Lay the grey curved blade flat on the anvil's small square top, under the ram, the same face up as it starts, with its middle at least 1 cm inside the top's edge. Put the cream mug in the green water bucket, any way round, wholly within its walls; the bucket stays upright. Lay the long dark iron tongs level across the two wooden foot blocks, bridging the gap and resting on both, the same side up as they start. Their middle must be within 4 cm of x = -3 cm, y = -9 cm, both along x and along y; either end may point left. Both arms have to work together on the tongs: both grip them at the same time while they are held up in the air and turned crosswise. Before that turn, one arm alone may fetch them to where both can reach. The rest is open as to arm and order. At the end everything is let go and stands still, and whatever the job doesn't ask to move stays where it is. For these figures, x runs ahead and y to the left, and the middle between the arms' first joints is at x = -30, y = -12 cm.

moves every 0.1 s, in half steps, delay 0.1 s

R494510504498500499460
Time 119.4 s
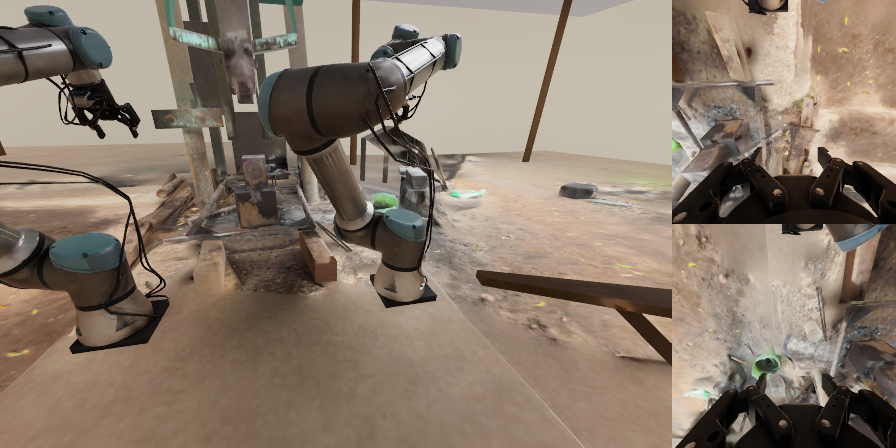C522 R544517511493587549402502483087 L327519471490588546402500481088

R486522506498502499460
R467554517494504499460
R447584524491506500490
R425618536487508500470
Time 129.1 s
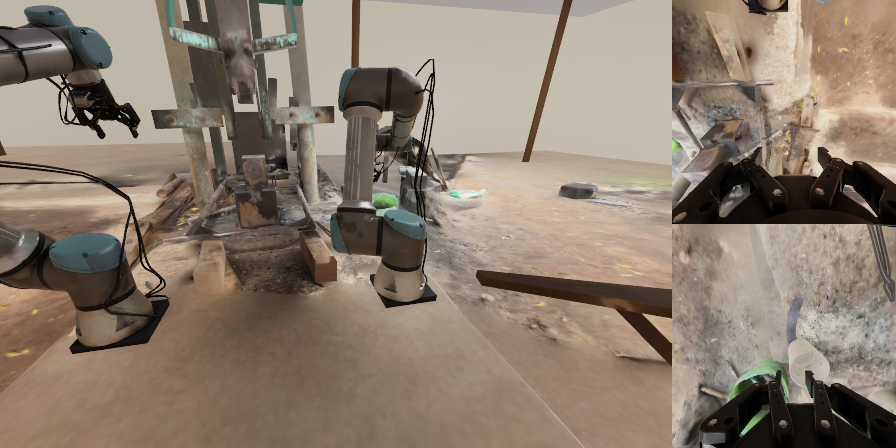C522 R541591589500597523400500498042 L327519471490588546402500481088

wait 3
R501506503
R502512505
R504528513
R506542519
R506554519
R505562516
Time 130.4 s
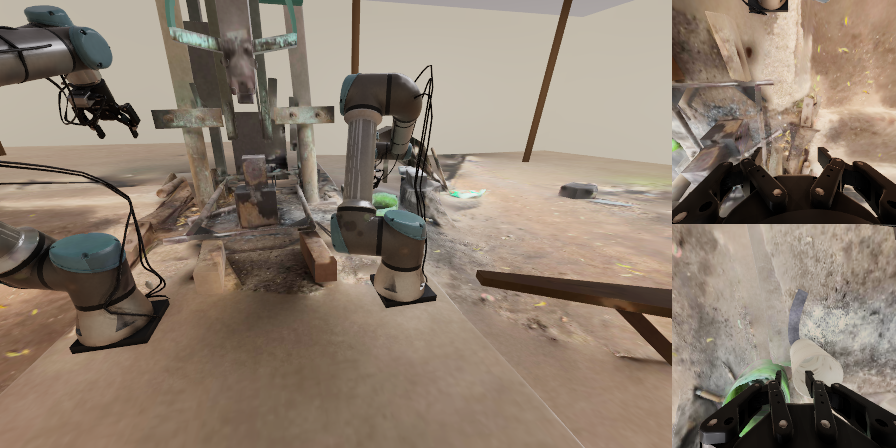C522 R542601592500597523400500498042 L327519471490588546402500481088

R500536500
R501528498
R501518498
R501512498
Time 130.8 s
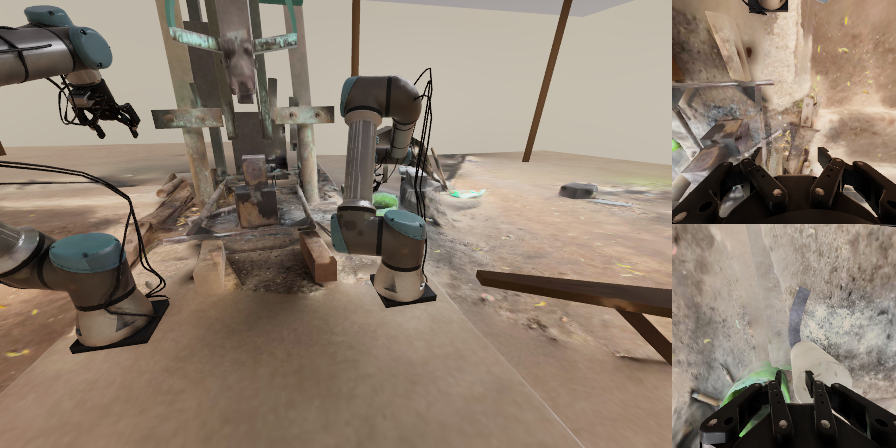C522 R542606592500597523400500498042 L327519471490588546402500481088

R500508500498502499460
R500504500498502499460
R500502500498502499460
hold
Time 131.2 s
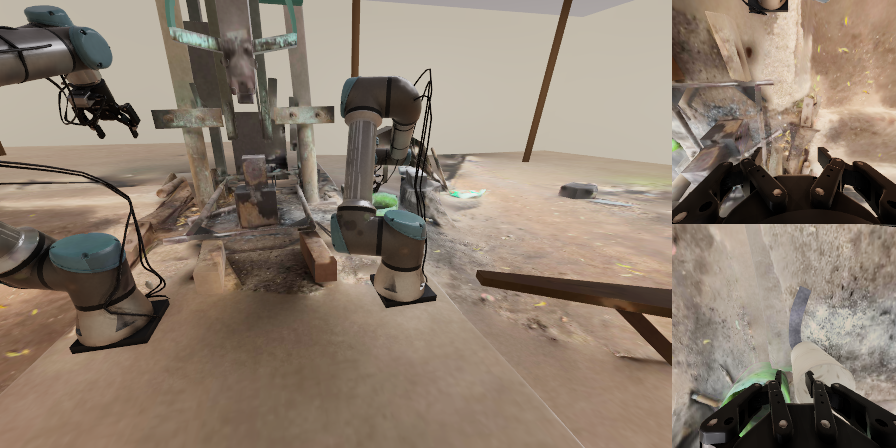C522 R542607592500597522400500499034 L327519471490588546402500481088

R498498499500500500473
R498498499500500500488
R498500499500500500494
R498500499500500500494
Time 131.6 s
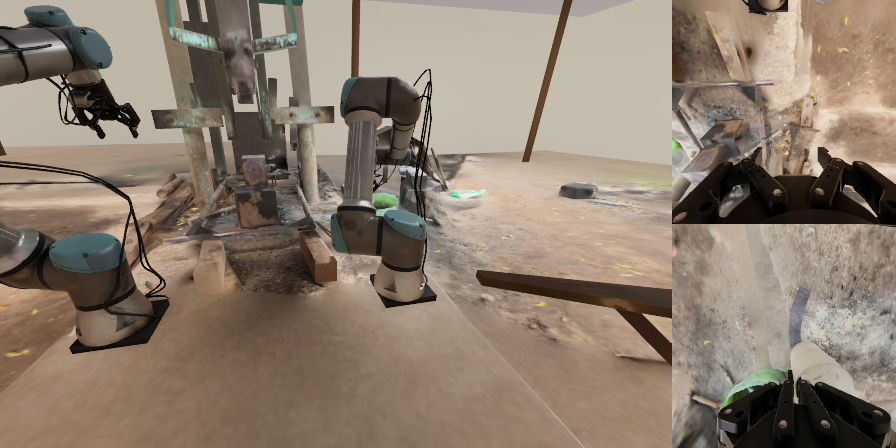C522 R542607592500598522400500499006 L327519471490588546402500481088

R500488500500500500494
R500478500
R503448504
R504420509
R523414539
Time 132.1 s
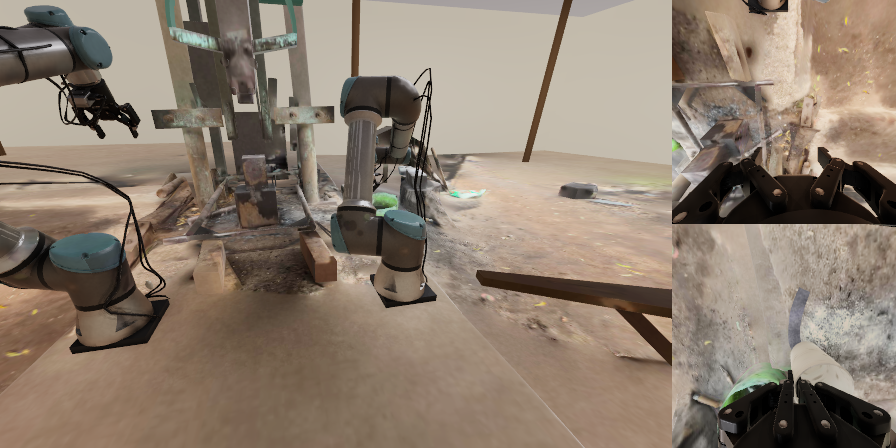C522 R542605592500598522400500499006 L327519471490588546402500481088

R541414568
R569434610
R590458645
R605476668
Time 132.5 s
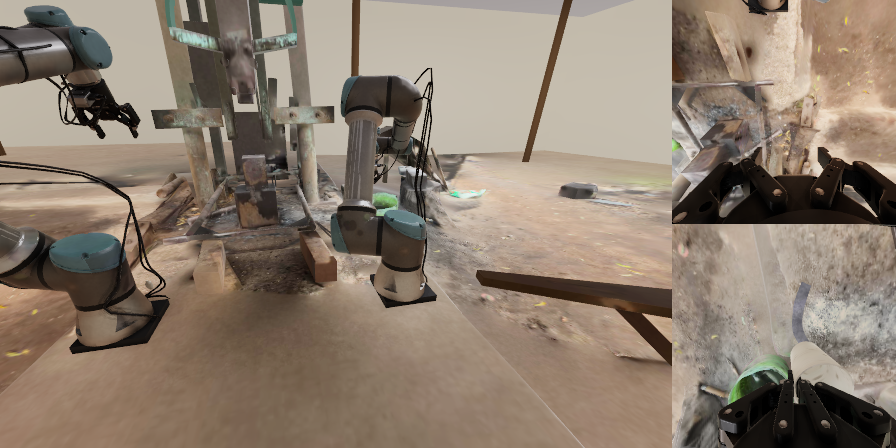C522 R546595599500598522400500499006 L327519471490588546402500481088

R613486682
R619492689
R620496690
R620502687
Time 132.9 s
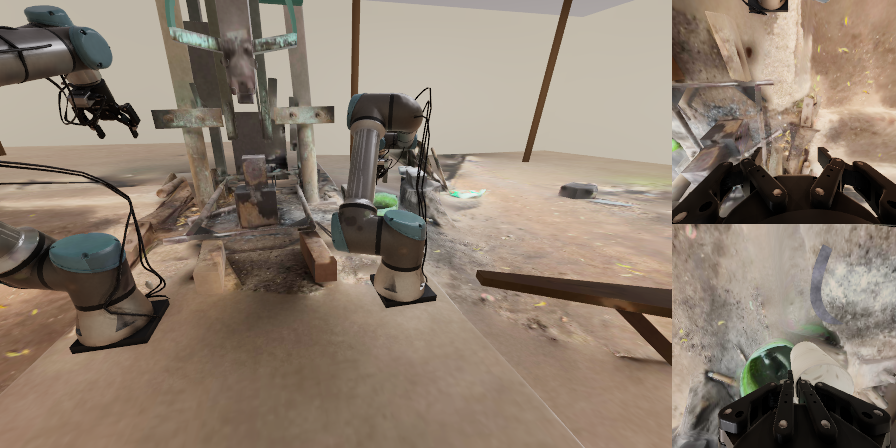C522 R559592621500598522400500499006 L327519471490588546402500481088

R615508683
R601532658
R585554632
R562590590
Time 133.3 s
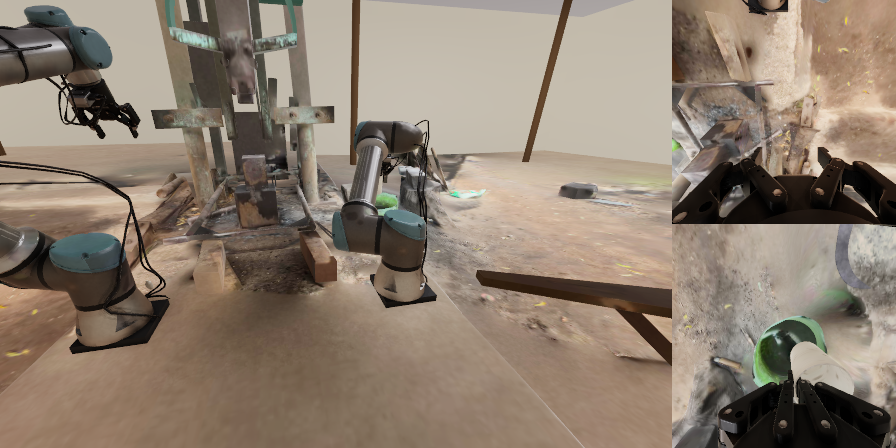C522 R572593643500598522400500499006 L327519471490588546402500481088

R541622560
R526646533
R516664517
R509668509
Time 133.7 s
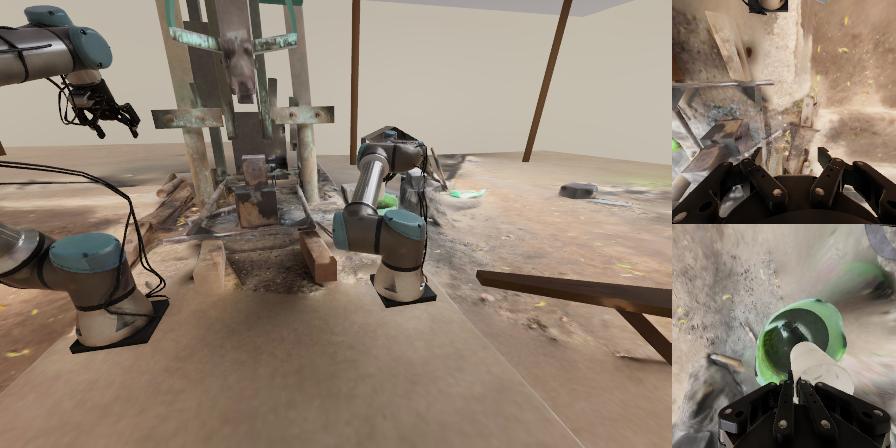C522 R578606652500598522400500499006 L327519471490588546402500481088

R505672503
R504642500
R503614499
R504582497
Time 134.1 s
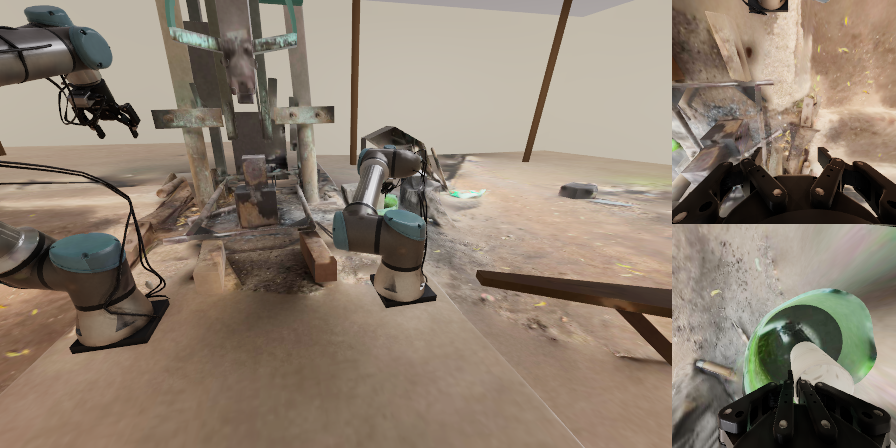C522 R578625653500598522400500499006 L327519471490588546402500481088

R504560497
R504542497
R503530499
R503520499
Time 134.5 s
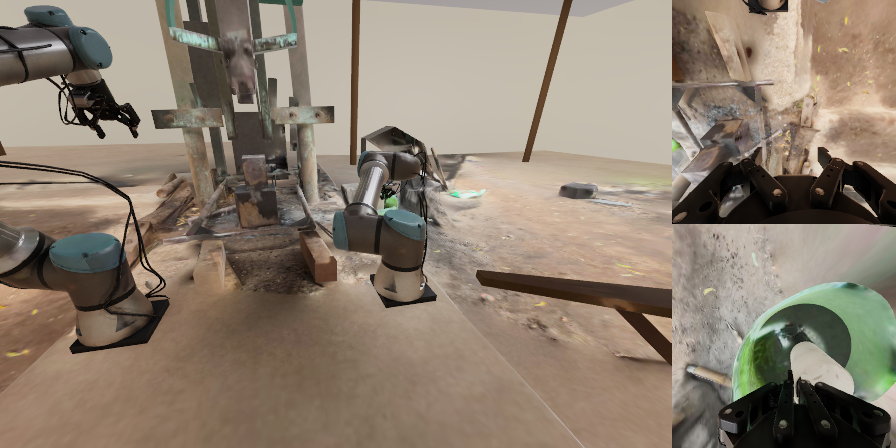C522 R578633653500598522400500499006 L327519471490588546402500481088

R504514500
R503510499
R503506499
R504504500
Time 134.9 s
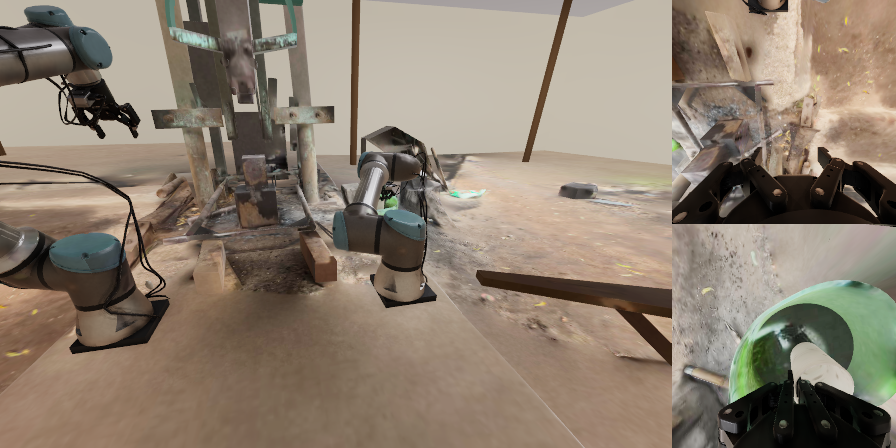C522 R578634653500598522400500499006 L327519471490588546402500481088

R503504499
R503504499
R503502499
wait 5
R500498500500500500534
R500498500500500500534
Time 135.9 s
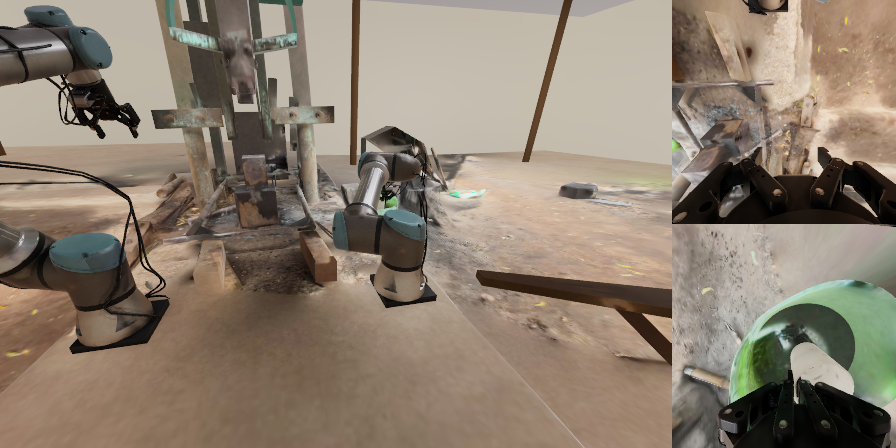C522 R579635652500598522400500499006 L327519471490588546402500481088

R500498500500500500534
R500498500500500500534
R500498500500500500521
R500498500500500500506
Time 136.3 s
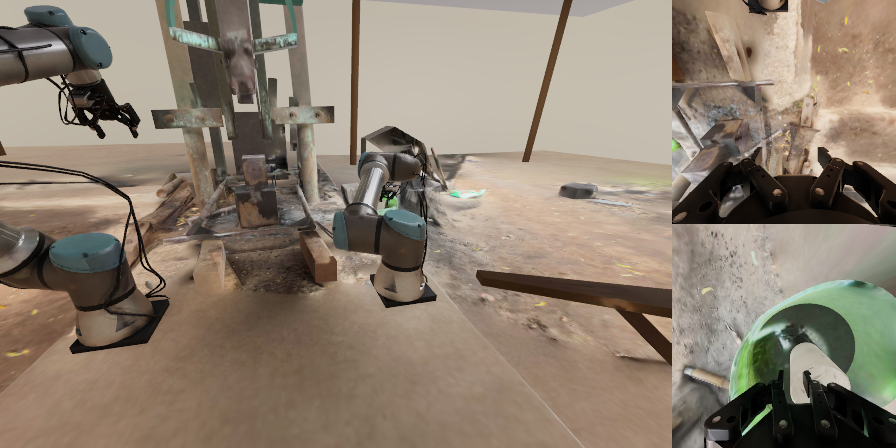C522 R579635652500598522400500499037 L327519471490588546402500481088

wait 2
R499486502
R499472502
R499436502
R501402503
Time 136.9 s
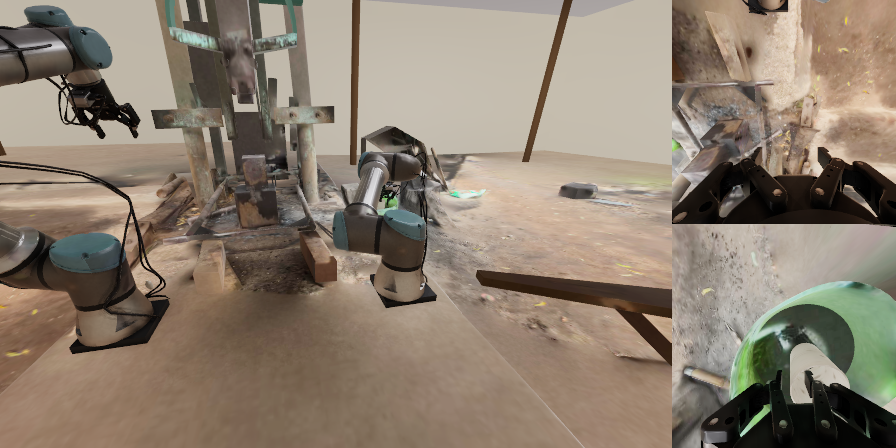C522 R579634652500598522400500499040 L327519471490588546402500481088

R498366499
R497340496
R485346472504498500500
R472358450507498499500
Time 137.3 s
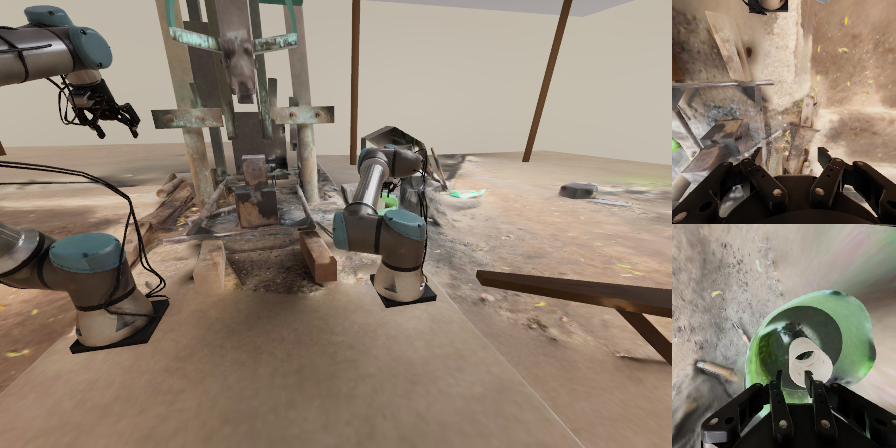C522 R579620652500598522400500499040 L327519471490588546402500481088

R449400406513498500500
R430440370518496500500
R412472338522496500500
R402494315524496501500
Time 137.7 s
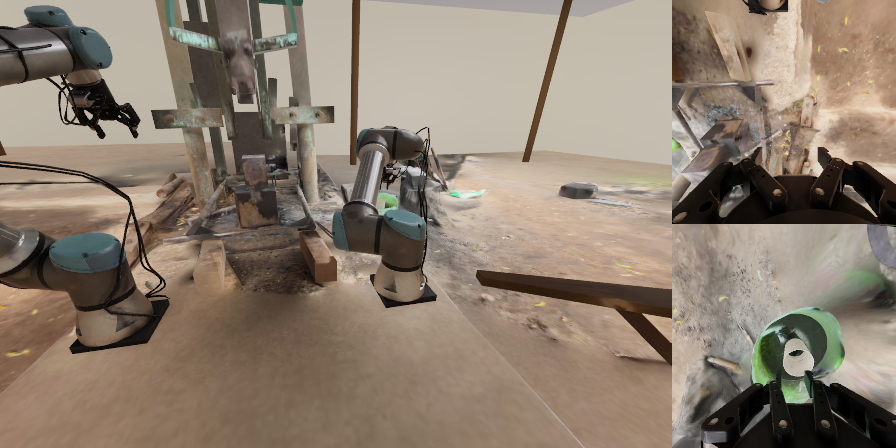C522 R574606643500596526400500498040 L327519471490588546402500481088

R395506302524496501500
R391514296526496502500
R391516293526496502500
R391518293526496502500
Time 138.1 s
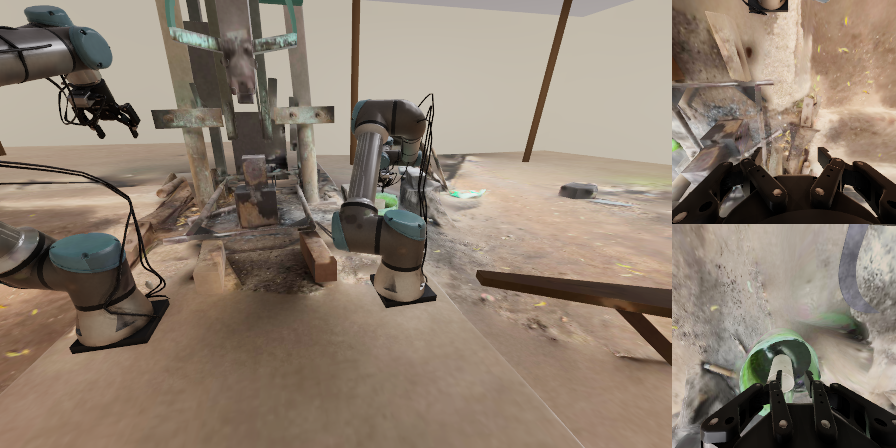C522 R562606621499593536400500497040 L327519471490588546402500481088

R395516302526496502500
R399516311524496501500
R412514335522496500500
R424512355518496500500
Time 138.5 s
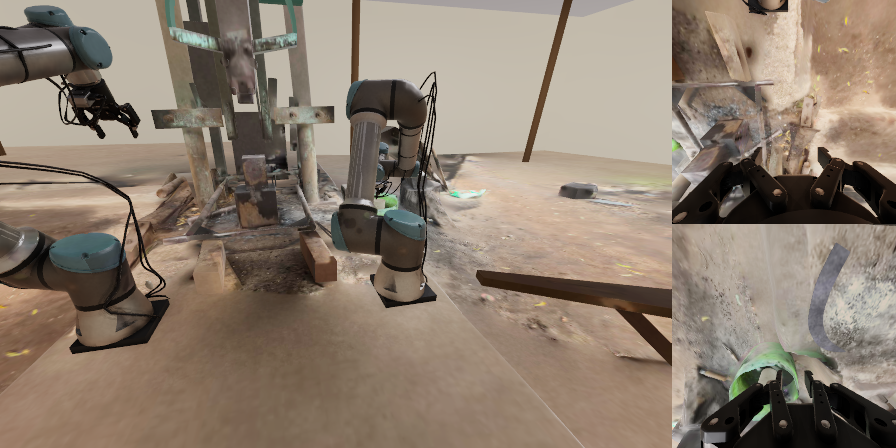C522 R550608597498589546400500495040 L327519471490588546402500481088

R441508391513496500500
R456506419511498501500
R471504447506498501500
R482502468
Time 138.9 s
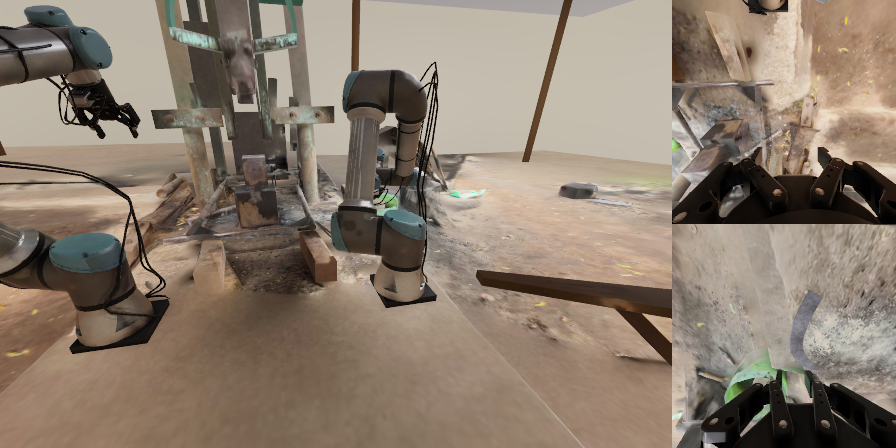C522 R542609583497586551400500494040 L327519471490588546402500481088

R490502484
R495500493
R497500496
hold
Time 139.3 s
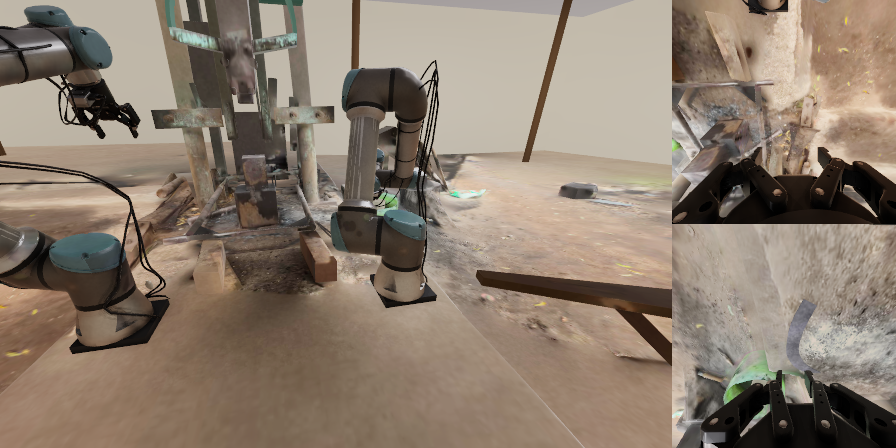C522 R541610580496585552400500493040 L327519471490588546402500481088

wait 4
R499510502
R499518502
R499544502
R498568499500498500500
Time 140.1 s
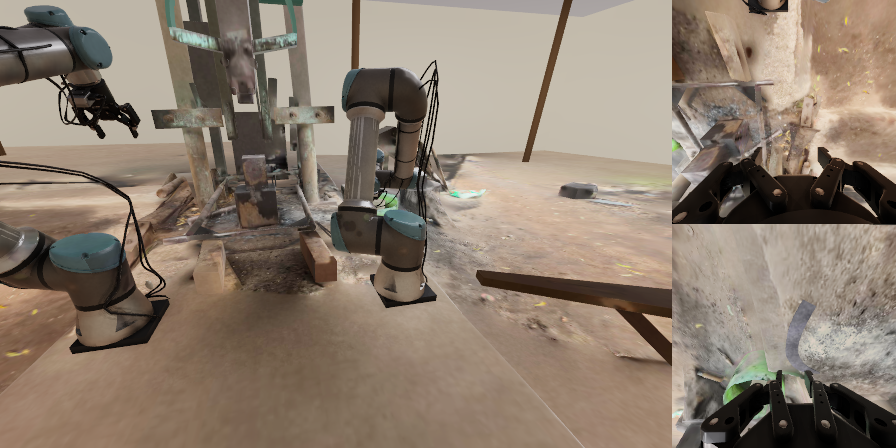C522 R540610580496585552400500493040 L327519471490588546402500481088

R498580499
R499582497
R499572497
R499560497
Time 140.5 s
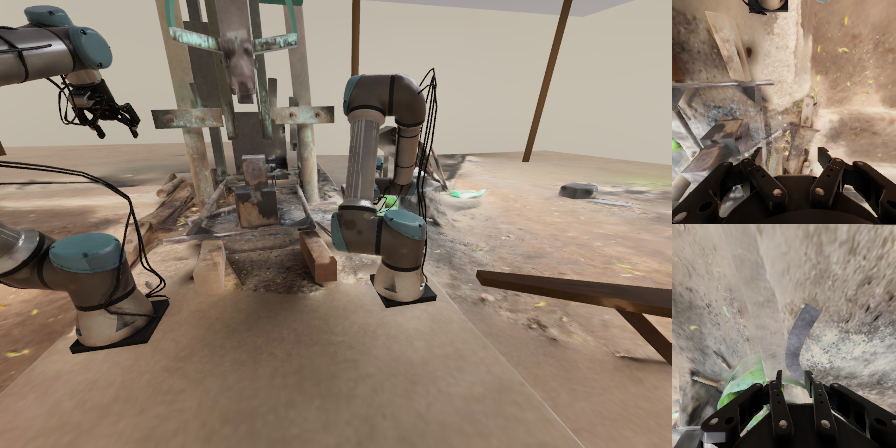C522 R540618580496585553400500493040 L327519471490588546402500481088

R501544498
R501532498
R501522498
R501514498
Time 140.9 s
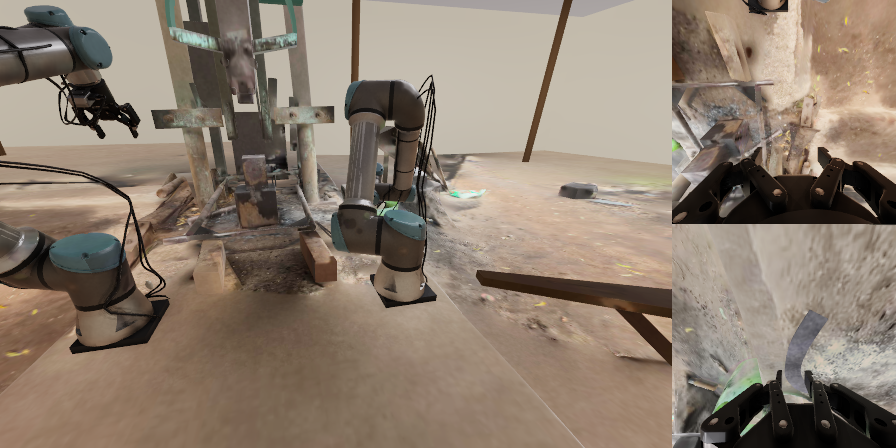C522 R540624580496585553400500492040 L327519471490588546402500481088

R501510498
R501506498
R501504498
R501504498
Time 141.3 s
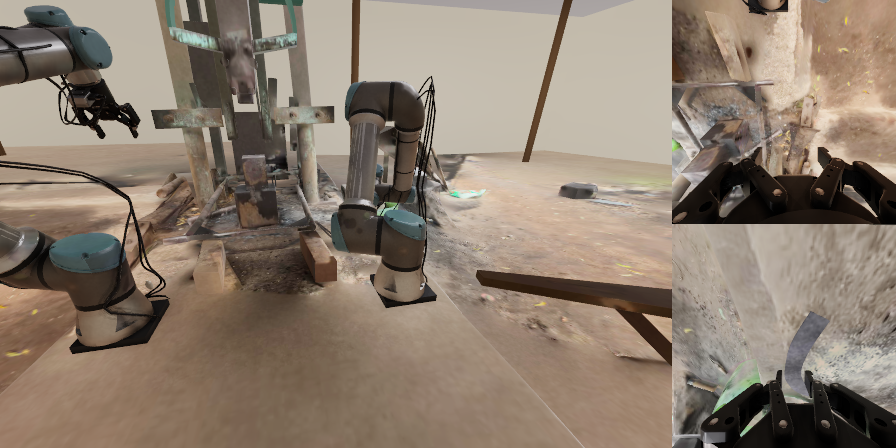C522 R540625580496585552400500492040 L327519471490588546402500481088

hold
hold
hold
hold
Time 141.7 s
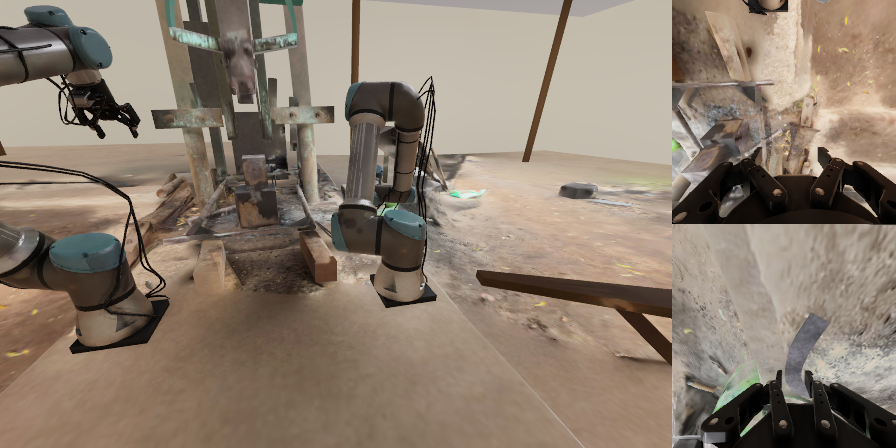C522 R540626580496585552400500492040 L327519471490588546402500481088

hold
R499500502
R499502502
R499504502
R499504502
R499504502
R499504502
R499504502
R500506500
